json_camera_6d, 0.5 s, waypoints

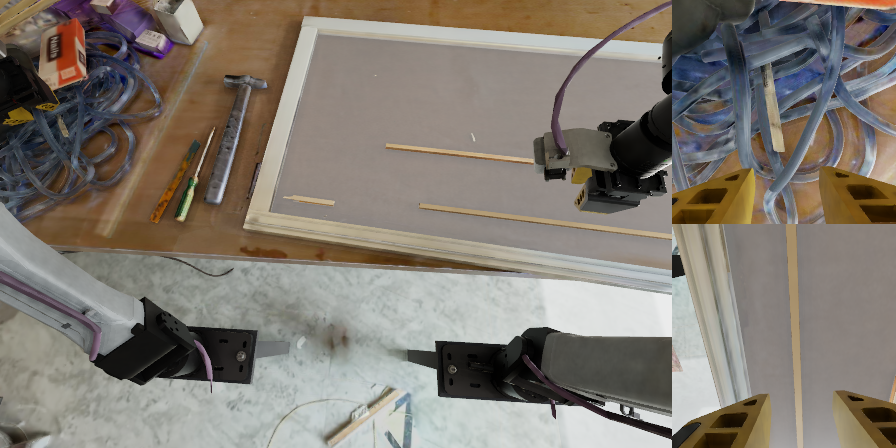R 352 -49 451, 3 36 93, 15 -92 35, 32. L -523 -200 552, -13 7 99, 85 -50 14, 33. Camera 545, -4 -35 -93
{"right": {"position": [0.352, -0.049, 0.451], "rotation": [-0.988, -0.130, 0.088, 0.153, -0.922, 0.355], "gripper": 0.032}, "left": {"position": [-0.523, -0.200, 0.552], "rotation": [-0.506, -0.862, -0.007, 0.853, -0.502, 0.145], "gripper": 0.033}}

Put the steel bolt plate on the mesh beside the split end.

{"right": {"position": [0.352, -0.049, 0.451], "rotation": [-0.988, -0.130, 0.088, 0.153, -0.923, 0.354], "gripper": 0.032}, "left": {"position": [-0.527, -0.198, 0.560], "rotation": [-0.522, -0.853, 0.000, 0.842, -0.515, 0.160], "gripper": 0.034}}
